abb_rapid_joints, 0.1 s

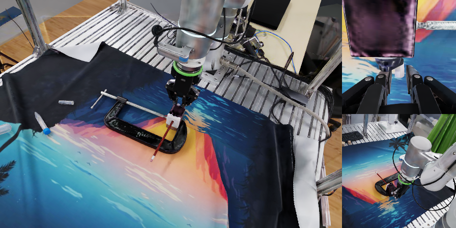R joints -11 -10 30 153 -15 72 25, 328 33 40, 0 1 -100, 13 -99 -1, 18. Camera 851 203 695, -57 -21 -79, -49 86 12
MoveAbsJ [-10.9,-10.2,29.6,153.1,-15.1,71.9,25.2], vmax, fine, tool0;
g_MoveTo 17.6;

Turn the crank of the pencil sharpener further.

MoveAbsJ [-12.0,-10.2,29.1,153.1,-14.6,71.8,23.5], vmax, fine, tool0;
g_MoveTo 17.2;
